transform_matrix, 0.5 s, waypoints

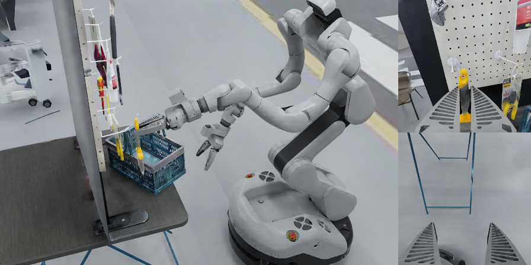R 441 -229 -170, 51 1 -86, -2 -100 -2, 119. L 842 169 375, 95 -10 -28, -14 -98 -11, 21. Base. Camera 1115 1548 1315, -29 -77 -56, -94 35 0
right matrix: 0.863 -0.015 0.506 0.441 -0.021 -1.000 0.006 -0.229 0.505 -0.016 -0.863 -0.170; gripper: 0.119
left matrix: 0.267 -0.136 0.954 0.842 -0.142 -0.985 -0.100 0.169 0.953 -0.109 -0.283 0.375; gripper: 0.021
base: 0.000 0.000 0.000

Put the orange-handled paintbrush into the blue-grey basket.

left matrix: 0.143 -0.013 0.990 0.719 -0.111 -0.994 0.003 0.024 0.984 -0.110 -0.143 0.392; gripper: 0.000
